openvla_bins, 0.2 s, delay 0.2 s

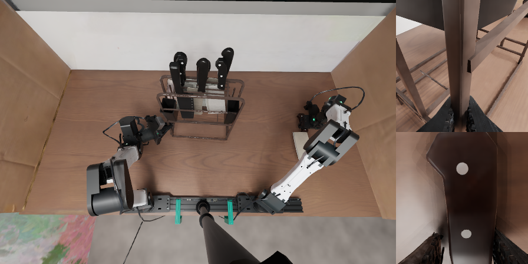R 570 -34 974, -3 23 97, 100 1 3, 36. L -128 -31 826, 81 -38 45, 54 78 -31, 11. Camera 895, 1 -38 -93

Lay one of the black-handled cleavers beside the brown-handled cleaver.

128 126 125 129 128 128 143 128 128 128 128 128 128 0
